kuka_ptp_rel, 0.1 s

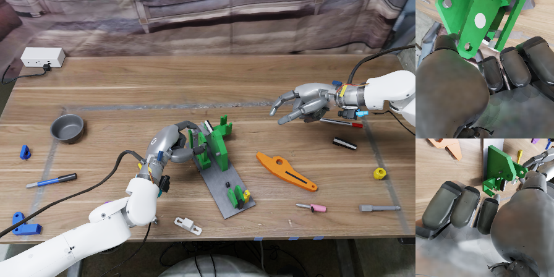R joints 39 -59 -130 -74 64 21 36, 566 -175 198, -44 75 -49, -83 -12 55, 56, tips -49 -129 237, -47 -198 238, -14 -141 137, 7 -140 130, 21 -146 122. L joints 38 51 58 -113 -8 16 36, 550 35 128, 30 -74 -60, 93 36 3, 34, tips -61 149 220, -61 193 220, -25 149 131, -6 151 126, 10 156 118. Camera 37 28 877, 57 -1 -82, -3 -100 0

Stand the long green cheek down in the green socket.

R: GRIP(58.2)
L: PTP_REL {A1 0.03, A2 -0.10, A3 0.06, A4 0.30, A5 0.06, A6 -0.22, A7 0.02}
L: GRIP(0.0)
